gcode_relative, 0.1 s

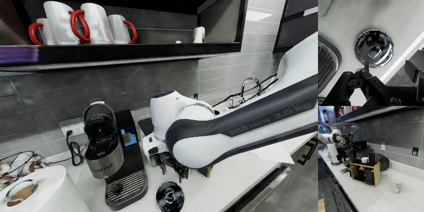R 412 418 146, 1 -3 -100, -75 -66 1, 68. Camera 147 519 550, 90 -26 -34, -31 -94 -11

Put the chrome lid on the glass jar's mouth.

G91 G1 X0.0 Y0.0 Z0.0 A0.0 B0.0 C0.0 S68.3
